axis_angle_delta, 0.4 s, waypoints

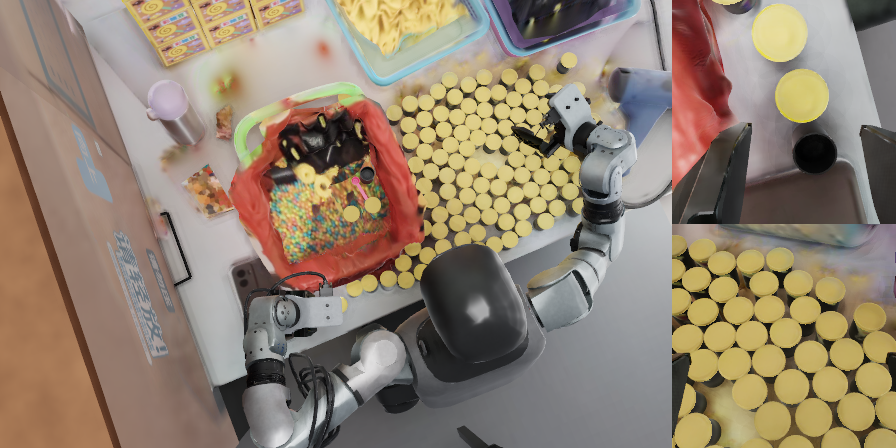R 303 -270 170, 70 34 -62, 38 -92 -8, 82. L 109 216 93, -12 -35 -93, -96 29 1, 45. Camera 84 178 1325, 13 -5 -99, -34 -94 0

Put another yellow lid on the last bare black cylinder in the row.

right position: 0.0 0.0 0.0
left position: 1.8 0.2 2.1; rotation: -0.40 0.01 -0.92 5.1; gripper: 4.6
